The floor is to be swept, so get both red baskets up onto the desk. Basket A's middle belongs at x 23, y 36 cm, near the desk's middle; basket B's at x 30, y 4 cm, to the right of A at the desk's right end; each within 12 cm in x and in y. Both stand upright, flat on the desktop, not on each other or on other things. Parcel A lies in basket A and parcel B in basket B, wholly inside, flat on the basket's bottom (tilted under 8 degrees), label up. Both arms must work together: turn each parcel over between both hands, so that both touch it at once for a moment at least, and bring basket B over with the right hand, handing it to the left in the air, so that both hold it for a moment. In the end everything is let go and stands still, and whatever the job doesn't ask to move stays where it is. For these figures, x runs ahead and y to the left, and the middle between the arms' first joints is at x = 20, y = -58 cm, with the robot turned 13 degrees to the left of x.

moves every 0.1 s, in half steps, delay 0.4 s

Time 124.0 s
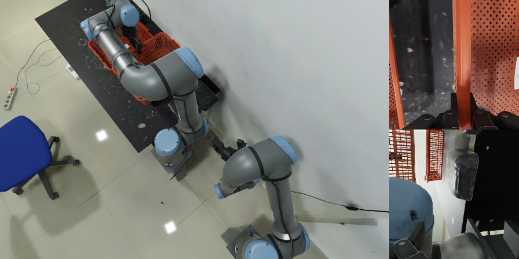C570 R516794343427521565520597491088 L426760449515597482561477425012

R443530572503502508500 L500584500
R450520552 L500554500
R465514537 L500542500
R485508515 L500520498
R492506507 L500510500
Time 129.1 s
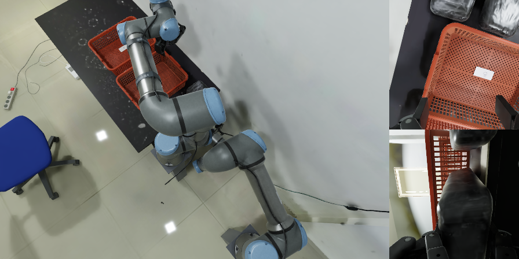C570 R491805379429501570500600499047 L467745441500600500449500414076

R558438546523486480490
R564444555530484474490
R560454550541490463490 L508500493500502500500
R545460537549498458490 L515500489
R532464528555504454490 L540500471502506502500
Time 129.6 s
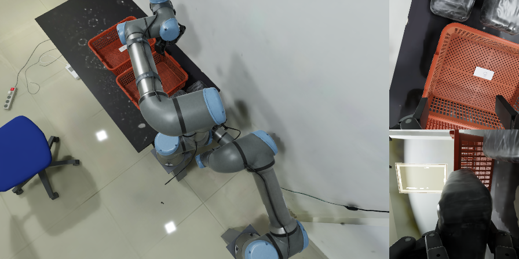C570 R494791381427501568503600502047 L467745441500600500449500414076

R532464528555504452490 L557500460502510504500
R530464526555504452490 L582500440504514506500
R532464526557504452490 L593500431504516506500
R530466526557504452490 L606500420504516506500
R532466526556504450490 L608498420504516506500
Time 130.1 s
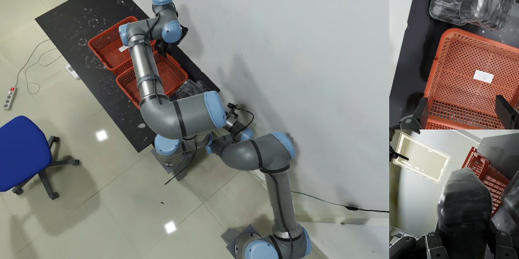C570 R506781391424502565533587537047 L471745438500600500447500415076

R530466526555504452490 L608500420504516506500
R532466526555504452490 L606500420504516506500
R526470522549504458490 L589500433504514506500
R524474520544504465490 L576500444502512504500
R515480513528502478490 L549500462502508502500
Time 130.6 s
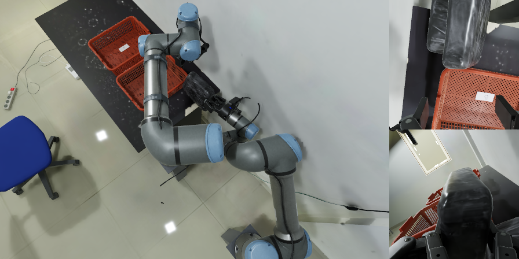C570 R512776396426502567559550563047 L491745423496600503438500421076

R513486509519502485490 L534500473
R506494504508502493490 L513500489
R504494502 L508500495
R502492500
R500494500
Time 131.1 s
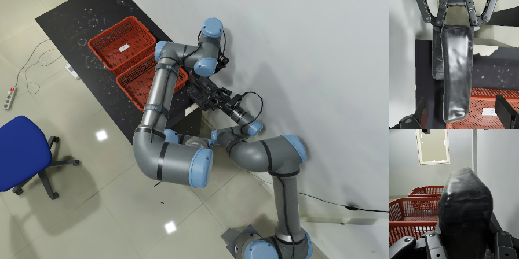C570 R518770401429500570570503571047 L511745408493600507430500428076

R500494500
R500494500
R500496500
hold
hold
hold
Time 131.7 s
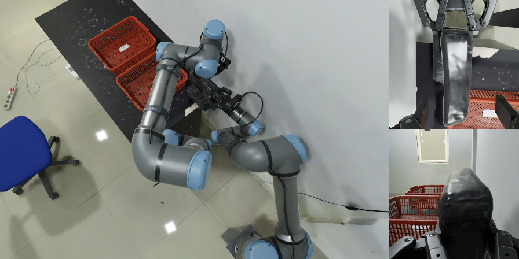C570 R519770402429500571571500571047 L512744407493599507430500428076

L498512502
L498522502
L496548504500502502500
L494566504
L492580507
L494580506
L494560506
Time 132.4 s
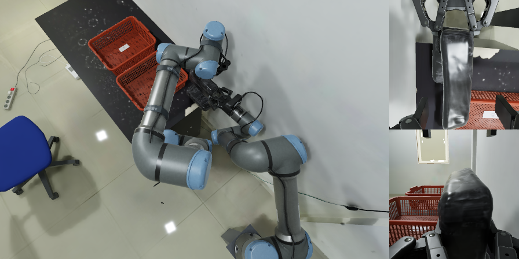C570 R519770402429500571571500571047 L512747407493599507430500428076

L496544504
L498518502
L498510500
hold
hold
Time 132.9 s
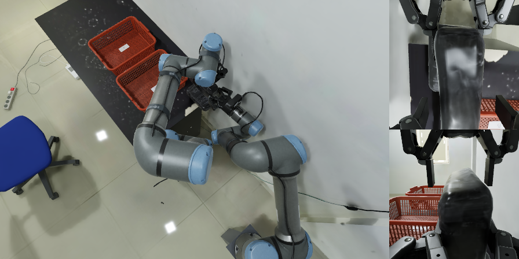C570 R519770402429500571571500571047 L511763409492599507430500429076

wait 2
L500500500500500500460
L500500500500500500460
L500500500500500500460
L500500500500500500460
L500502498498500500460
